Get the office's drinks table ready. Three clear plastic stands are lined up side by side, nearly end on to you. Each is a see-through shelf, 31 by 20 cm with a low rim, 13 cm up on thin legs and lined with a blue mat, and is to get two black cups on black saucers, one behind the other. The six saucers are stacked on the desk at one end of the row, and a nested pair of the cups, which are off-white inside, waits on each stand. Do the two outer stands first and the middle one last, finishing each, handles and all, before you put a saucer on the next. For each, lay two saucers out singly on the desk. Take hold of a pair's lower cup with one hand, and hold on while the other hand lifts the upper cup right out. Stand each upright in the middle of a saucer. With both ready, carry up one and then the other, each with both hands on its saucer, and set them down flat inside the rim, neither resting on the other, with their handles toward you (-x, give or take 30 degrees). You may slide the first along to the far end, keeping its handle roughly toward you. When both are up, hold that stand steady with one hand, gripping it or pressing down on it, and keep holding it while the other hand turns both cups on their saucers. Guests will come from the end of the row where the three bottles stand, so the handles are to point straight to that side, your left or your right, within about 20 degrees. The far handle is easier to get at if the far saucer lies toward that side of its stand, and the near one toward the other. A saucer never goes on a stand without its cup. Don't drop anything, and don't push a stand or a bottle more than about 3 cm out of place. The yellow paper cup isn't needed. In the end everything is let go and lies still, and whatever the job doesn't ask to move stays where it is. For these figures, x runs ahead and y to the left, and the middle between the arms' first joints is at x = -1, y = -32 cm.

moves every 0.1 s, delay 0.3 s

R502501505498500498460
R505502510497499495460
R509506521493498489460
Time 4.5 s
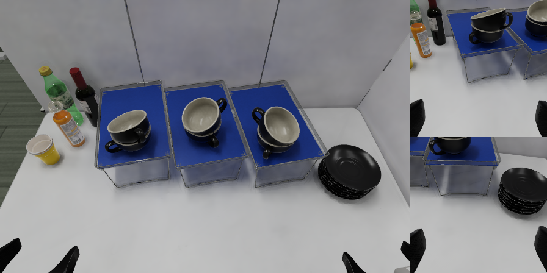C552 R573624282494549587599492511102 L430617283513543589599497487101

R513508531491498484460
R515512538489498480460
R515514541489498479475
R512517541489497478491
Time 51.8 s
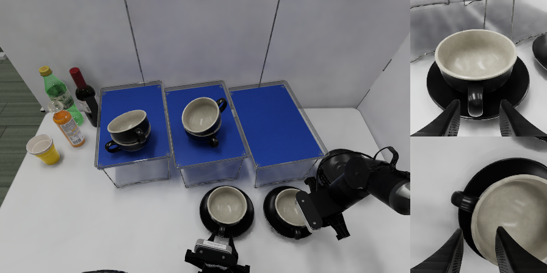C552 R561660308481598501471493596029 L508669303521542588597503476035

hold
hold
R498499498500503501494 L499499500500501501486
R496498497500506502494 L497499500500502502486
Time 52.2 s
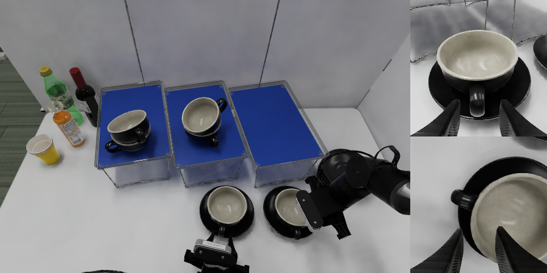C552 R561660308482598501471493596029 L508669303521542588597503476035

R490496493499512504500 L494498500501506505492
R486495490498518506500 L492497500501508507500
R481496487497522508500 L491496499501511509500
R478497487496524510500 L492497499501512510500
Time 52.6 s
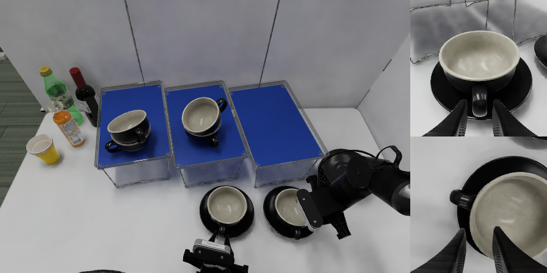C552 R561659308481598503475492596024 L507668303521542588597505475022

R477499489497524510500 L492498498501513511500
R477499491497525510500 L493499498502513511500
R477500493498525510500 L494499498502513511500
R478500494498525510500 L494500498502512511500
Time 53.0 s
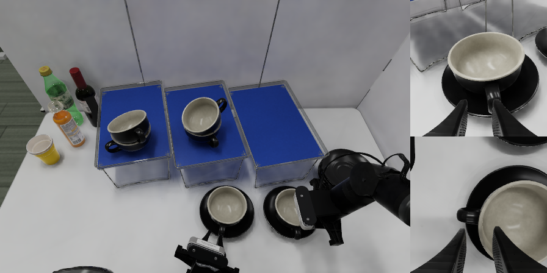C552 R555656305474596505502495600024 L502666303526542587592516464022

R478502495498525510500 L495500498502512511500
R479502496498525510500 L496501498502512511500
R479503496498526510500 L497502499502512511500
R480503497498526510500 L497502500503512511500
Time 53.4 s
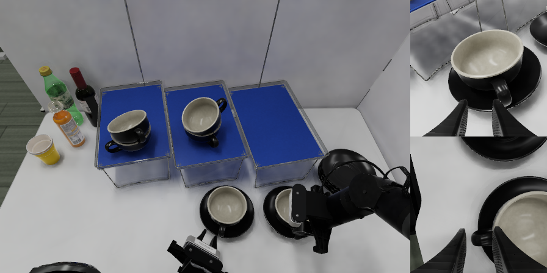C552 R549656303467594510528500596024 L499665302532543585584528454022

R481503497498526510500 L497503501503512511500
R482504498498526510500 L497503501503512511500
R483504498498525511500 L498503501503512511500
R484504499498525511500 L499504501503512511500
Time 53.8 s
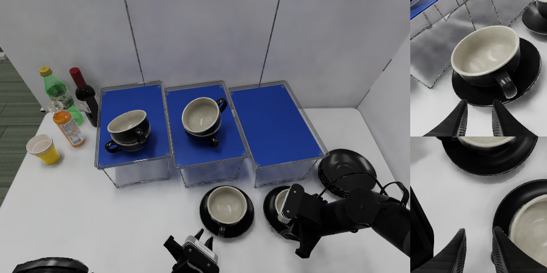C552 R543656302462591516550505586024 L497664302536543583575539447022

R485504499498525511500 L499504502503511511500
R486504500498526511500 L499504502502511511500
R487504500497526511500 L498505501502511511500
R488504500497526511500 L498505501503512512500
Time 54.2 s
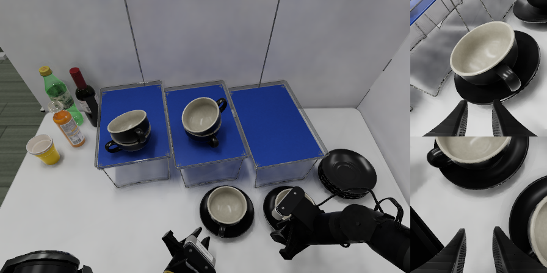C552 R537657301458587525572515568024 L496665303541544580562551440022

R489505500498526511500 L498505501503512512500
R491505501498526511500 L499505502503512512500
R492505502498525511500 L499506502503511511500
R493504502498525512500 L499506501503511511500
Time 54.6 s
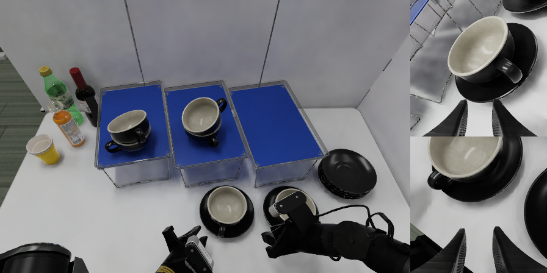C552 R533658300456583534585527545024 L494665304544546577548561436022

R494505501498525511500 L499506501503511511500
R495507501497525511500 L498506501503512512500
R497508502496525511500 L498506502503512512500
R498508502497525511500 L498506501503512512500
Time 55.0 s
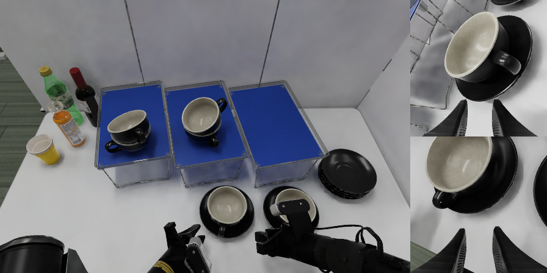C552 R530658301455579542589538524024 L494666305547548574535568435022

R499509502497525511500 L499506501503511511500
R499509501497525511500 L499506501503511511500
R499508502498525510500 L499507501503511511500
R500508502498525511500 L499507501504512512500
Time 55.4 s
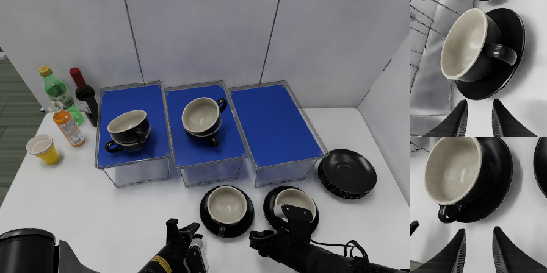C552 R528660301457575551585552495024 L493667306550550570516575435022

R501509502498525511500 L500508501504512512500
R500509502498524511500 L500508501503512511500
R500509502498524511500 L501508500503511511500
R499508502499524511500 L501508500503512511500
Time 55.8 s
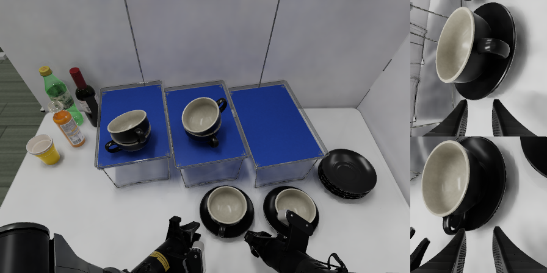C552 R526662301462571559573562472024 L492668307552552567499579439022

R496507503500524511500 L503508500503512511500
R493507503501524512500 L504508501503512511500
R492509503501524512500 L507508501504512511500
R491509503501524512500 L510508502504511510500
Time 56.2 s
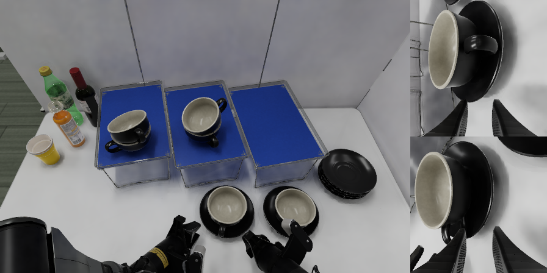C552 R525665300469570564555569453024 L492670308554556563483581443022

R495506504501517508500 L509507501502508507500
R495505504502514506500 L508508501501507506500
R496505503502511504500 L507509500500506506500
R495505503502510504500 L507509501500506506500
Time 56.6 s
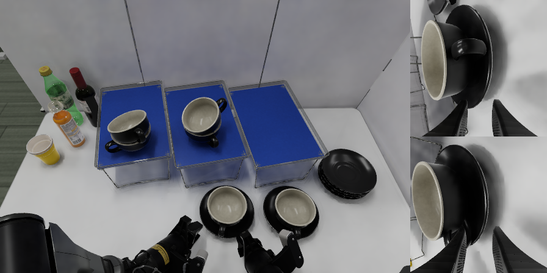C552 R522668300475567570535573442024 L493671308555558560470581450022

R496505503502509504500 L507509501500505505500
R498504503503508502500 L506508501500504505500
R498504503503507502500 L506507500500504504500
R498504503503507502500 L505508500500504504500
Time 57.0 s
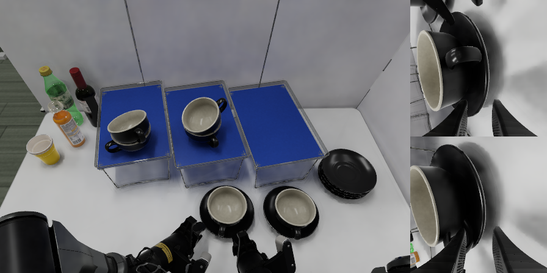C552 R519671300479567572521575437024 L495672308556559558462580454022

R499503502503507502500 L505508500499503504500
R500501502503505500500 L504507500499503503500
R502500502503503499500 L503506500499502502500
R504499502503501498500 L503505501
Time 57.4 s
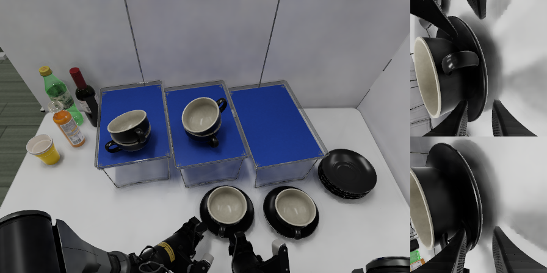C552 R517672301482566573513575436024 L496673308556560557458580457022

R504499502503500498500 L502505501
R504499502503500498500 L502505501
R504499502503500498500 L502504500
R504499502 L501503500
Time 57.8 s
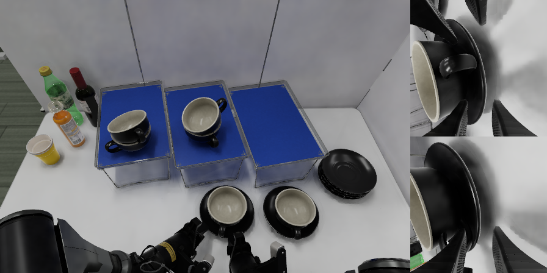C552 R517673301483565574511576435024 L497673308556561556457580457022

R503500501
R503501500
R503501500
R502501500
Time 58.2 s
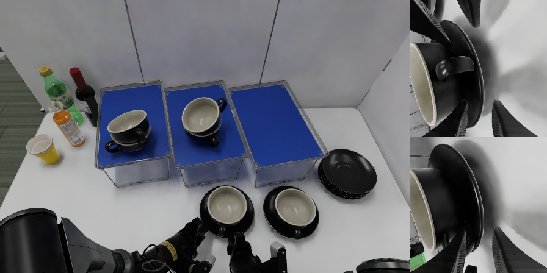C552 R517672301484564575511577437024 L497674308556562555456579457022

hold
hold
hold
R499502502 L502502501
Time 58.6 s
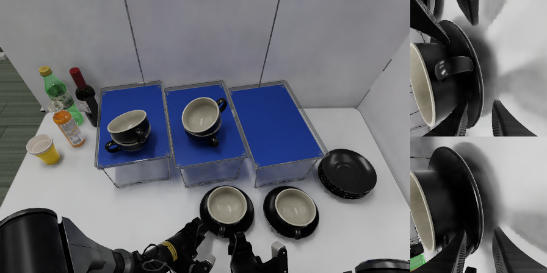C552 R518672301484564575512577437024 L497674308556562555456579457022

R499504504 L504504503
R498508509 L507507506
R498510513499501500500 L509509509
R497510515 L510509510
R495509514 L510508510
R493506509 L508503508
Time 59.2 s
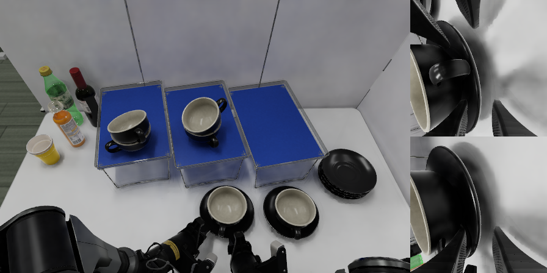C552 R518674302484564575514577438024 L498676309555563555456578456022

R493504505 L505500505
R494502502 L502498503
R495501501 L501497502
R495500501 L501497502
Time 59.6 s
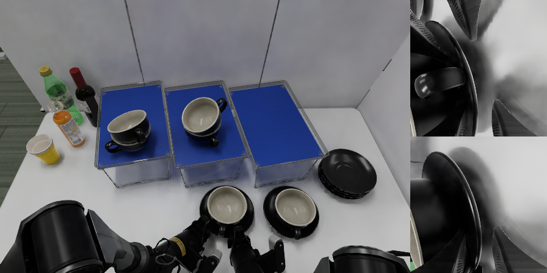C552 R518677306485564576514577438024 L501680311555563554455578456022

R495500501 L501497502
R496501501499501502477 L501497502501500500478
R498501500499500501477 L501498501500500500478
R499501500500500501490 L500499500500500500491
